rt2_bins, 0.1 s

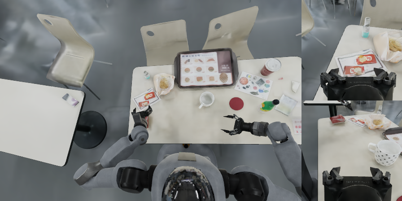R 275 -222 115, 20 76 -62, 97 -26 0, 80. L 379 296 102, 68 15 -72, 22 -98 1, 93. Camera 145 8 1314, 22 18 -96, 4 -98 -18

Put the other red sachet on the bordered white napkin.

0 128 128 128 128 128 128 54 128 128 127 128 128 128 21
